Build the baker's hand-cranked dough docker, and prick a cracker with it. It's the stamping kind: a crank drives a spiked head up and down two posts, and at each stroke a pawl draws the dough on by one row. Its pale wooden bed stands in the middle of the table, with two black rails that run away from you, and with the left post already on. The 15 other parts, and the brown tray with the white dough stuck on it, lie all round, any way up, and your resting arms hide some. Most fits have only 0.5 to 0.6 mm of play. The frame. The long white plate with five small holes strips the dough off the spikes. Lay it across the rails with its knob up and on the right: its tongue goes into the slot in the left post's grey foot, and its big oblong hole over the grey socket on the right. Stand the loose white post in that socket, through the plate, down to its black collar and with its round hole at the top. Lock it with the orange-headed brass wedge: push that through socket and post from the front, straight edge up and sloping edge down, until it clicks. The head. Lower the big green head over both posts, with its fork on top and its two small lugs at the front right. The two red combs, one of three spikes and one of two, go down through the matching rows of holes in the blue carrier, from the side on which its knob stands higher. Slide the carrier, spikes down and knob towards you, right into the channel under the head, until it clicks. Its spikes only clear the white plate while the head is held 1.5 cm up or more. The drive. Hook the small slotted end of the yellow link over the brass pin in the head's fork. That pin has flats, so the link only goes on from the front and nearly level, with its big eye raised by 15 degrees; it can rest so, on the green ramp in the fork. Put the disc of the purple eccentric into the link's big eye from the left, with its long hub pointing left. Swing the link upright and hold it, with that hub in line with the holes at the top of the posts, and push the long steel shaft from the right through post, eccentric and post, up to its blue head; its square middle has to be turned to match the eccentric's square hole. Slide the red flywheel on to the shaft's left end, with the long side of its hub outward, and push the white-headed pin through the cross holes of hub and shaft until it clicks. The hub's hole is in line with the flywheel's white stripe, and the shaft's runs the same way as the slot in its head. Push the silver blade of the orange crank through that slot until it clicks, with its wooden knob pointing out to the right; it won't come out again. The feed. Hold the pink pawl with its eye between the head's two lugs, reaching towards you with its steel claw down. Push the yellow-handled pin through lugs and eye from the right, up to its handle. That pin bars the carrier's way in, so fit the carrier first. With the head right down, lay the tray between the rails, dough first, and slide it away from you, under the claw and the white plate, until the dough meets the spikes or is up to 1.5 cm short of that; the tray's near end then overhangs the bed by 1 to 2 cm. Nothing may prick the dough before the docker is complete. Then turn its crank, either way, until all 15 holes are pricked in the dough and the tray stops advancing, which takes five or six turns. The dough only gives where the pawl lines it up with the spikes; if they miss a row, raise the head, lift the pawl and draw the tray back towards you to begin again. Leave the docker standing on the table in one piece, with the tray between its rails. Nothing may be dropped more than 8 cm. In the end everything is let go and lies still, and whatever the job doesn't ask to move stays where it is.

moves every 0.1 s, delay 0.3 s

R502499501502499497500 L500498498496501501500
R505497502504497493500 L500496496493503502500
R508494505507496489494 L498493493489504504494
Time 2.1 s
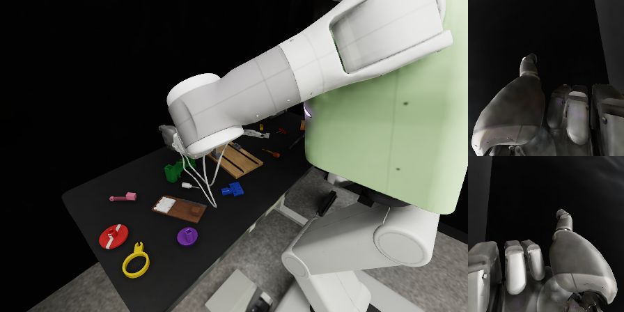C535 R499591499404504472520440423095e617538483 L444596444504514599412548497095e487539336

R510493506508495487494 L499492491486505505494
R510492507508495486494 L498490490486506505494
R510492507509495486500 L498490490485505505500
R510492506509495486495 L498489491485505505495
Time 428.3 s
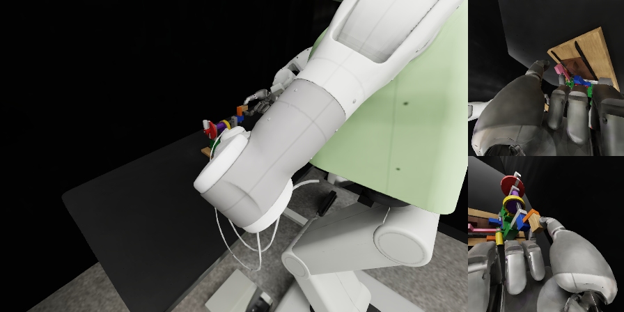C535 R511593477410501456495400508018e618518489 L511619423538586535431500572036e502553309

R497503503
R493505508
R494505507
R495507505
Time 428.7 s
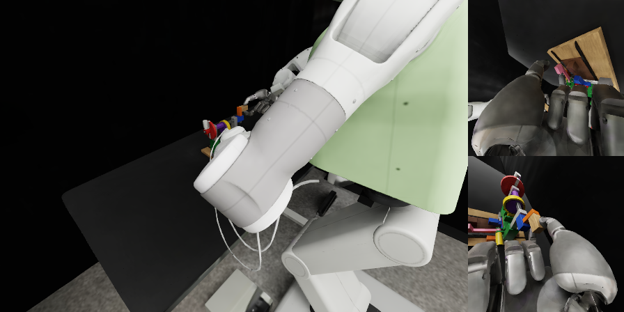C535 R510594477410501456495400508018e617518489 L511619423538586535431500572036e502553309

R494509506
R495509505
R497511503
R497513503
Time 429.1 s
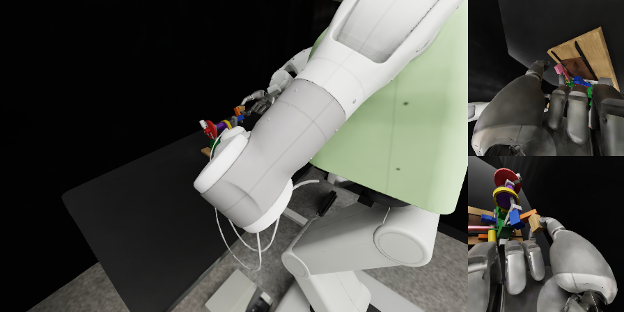C535 R507596481410501456495400508018e614519488 L511619423538586535431500572036e502553309

R497512502
R499513500
R500514499
R501513499
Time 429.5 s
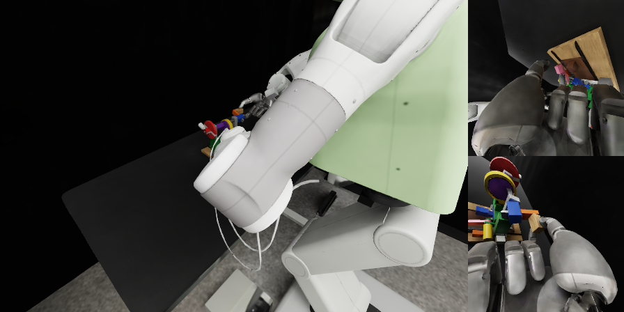C535 R505600483410501456495400508018e610522487 L511619423538586535431500572036e502553309

R502512497
R504512495
R504511495
R505510494
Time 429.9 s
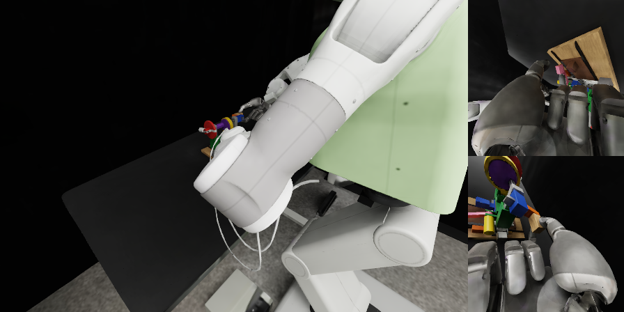C535 R505606483410501456495400508018e608525486 L511619423538586535431500572036e502553309

R507510492
R507508493
R507505492
R508504491
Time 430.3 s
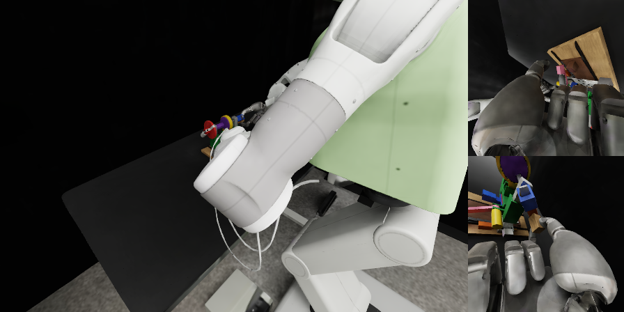C535 R507610480410501456494400508018e608528486 L511619423538586535431500572036e502553309

R508504492
R508501492
R509499491
R508498493
